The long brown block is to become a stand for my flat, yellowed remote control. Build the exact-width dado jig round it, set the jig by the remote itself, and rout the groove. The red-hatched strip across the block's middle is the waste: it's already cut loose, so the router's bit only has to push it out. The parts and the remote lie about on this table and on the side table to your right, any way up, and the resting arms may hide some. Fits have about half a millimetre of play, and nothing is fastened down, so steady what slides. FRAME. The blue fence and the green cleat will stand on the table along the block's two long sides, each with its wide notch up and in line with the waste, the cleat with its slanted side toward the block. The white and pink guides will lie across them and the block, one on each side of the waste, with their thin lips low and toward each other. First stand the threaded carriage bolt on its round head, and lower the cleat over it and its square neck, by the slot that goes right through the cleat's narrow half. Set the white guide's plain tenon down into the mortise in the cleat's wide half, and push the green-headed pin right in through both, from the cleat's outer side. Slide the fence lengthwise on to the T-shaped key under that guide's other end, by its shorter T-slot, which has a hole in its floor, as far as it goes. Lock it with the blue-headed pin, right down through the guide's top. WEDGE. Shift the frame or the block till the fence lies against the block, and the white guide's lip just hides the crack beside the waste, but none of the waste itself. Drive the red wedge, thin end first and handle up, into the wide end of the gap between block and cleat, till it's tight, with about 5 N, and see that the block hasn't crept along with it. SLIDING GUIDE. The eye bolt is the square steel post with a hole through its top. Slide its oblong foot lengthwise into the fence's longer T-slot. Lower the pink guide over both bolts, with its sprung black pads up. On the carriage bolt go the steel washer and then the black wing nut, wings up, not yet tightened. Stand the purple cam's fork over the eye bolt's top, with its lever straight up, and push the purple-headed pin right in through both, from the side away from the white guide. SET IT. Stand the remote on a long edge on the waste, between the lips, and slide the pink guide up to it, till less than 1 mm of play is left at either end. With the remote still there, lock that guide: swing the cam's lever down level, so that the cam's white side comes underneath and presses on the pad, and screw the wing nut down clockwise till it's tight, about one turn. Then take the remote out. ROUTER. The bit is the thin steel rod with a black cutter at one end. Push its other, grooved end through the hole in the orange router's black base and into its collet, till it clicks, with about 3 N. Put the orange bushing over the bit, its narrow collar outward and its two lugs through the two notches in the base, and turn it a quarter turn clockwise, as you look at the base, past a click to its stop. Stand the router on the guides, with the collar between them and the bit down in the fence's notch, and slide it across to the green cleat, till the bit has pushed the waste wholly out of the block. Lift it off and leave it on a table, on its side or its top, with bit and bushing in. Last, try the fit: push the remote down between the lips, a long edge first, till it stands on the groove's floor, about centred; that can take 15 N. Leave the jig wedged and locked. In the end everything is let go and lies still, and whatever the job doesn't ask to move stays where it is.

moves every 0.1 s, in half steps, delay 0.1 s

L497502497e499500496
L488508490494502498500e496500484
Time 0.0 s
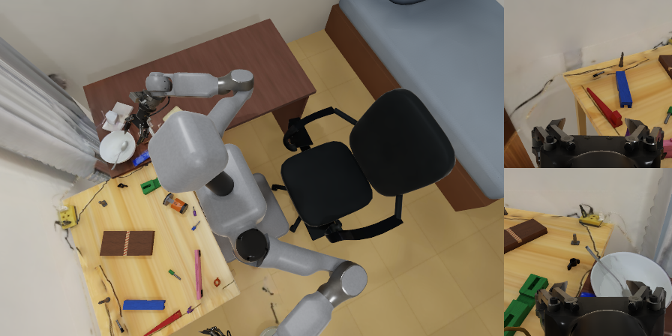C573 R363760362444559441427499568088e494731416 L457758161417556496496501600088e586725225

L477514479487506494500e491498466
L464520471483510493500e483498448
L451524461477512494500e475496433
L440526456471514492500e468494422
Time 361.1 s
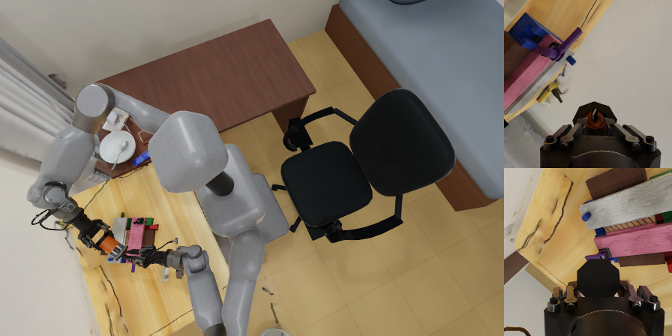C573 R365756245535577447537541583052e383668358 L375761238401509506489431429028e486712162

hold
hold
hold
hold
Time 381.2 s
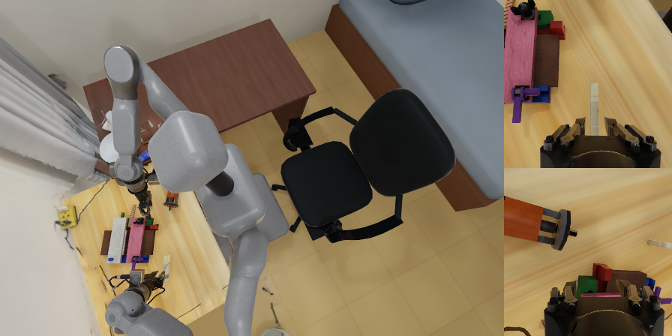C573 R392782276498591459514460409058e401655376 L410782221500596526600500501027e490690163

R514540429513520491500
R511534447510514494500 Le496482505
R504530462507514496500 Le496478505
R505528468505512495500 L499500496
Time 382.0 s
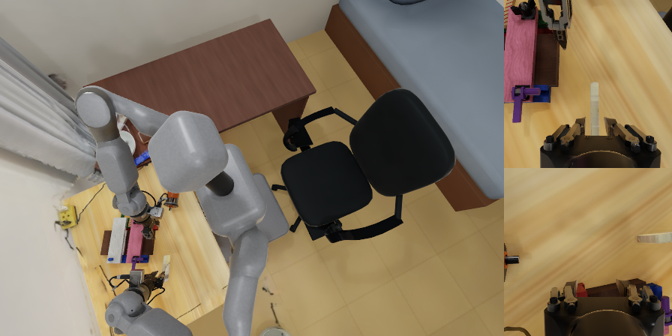C573 R395794261499595470494470405058e388657347 L409782221500596526600500501027e490687164

hold
hold
L501520504
L502540509498498501500
L507546510
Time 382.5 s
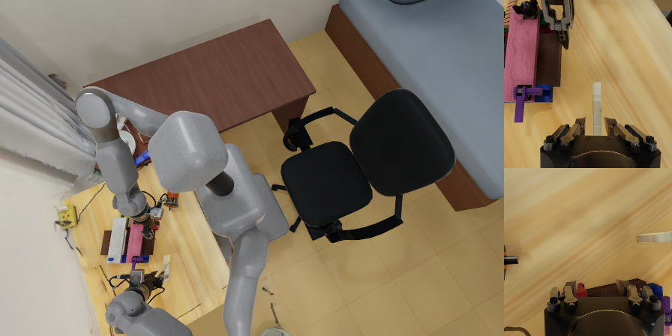C573 R395794261499595470494470405058e388657346 L408784221498597526600501502027e489688164

L511540513
L507538512
L505540512
L506528510
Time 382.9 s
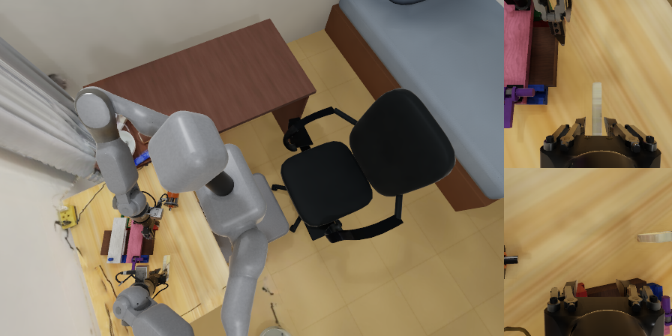C573 R395794261498595470494470405058e388657346 L409792223498597525600502502027e487690164

L507518506
L503508503
L503504503
L504502501
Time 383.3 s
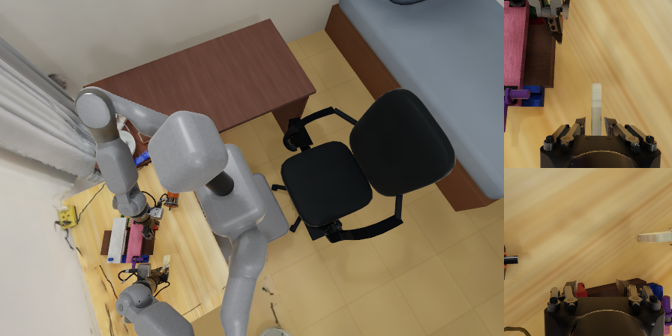C573 R395794261498595470494470405058e388657346 L409794224498597525600501502027e486691164

L504502501
hold
L504502501
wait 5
L500500500500500500472
L500500500500500500472
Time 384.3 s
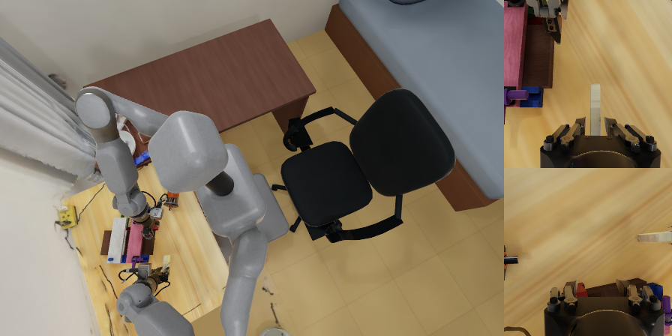C573 R395794261498595470494470405058e388657346 L410795224499597525600501502022e486691164

L500500500500500500484
L500500500500500500486
L500500500500500500486
L500500500500500500486
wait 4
R499502510500500506460 L500488500
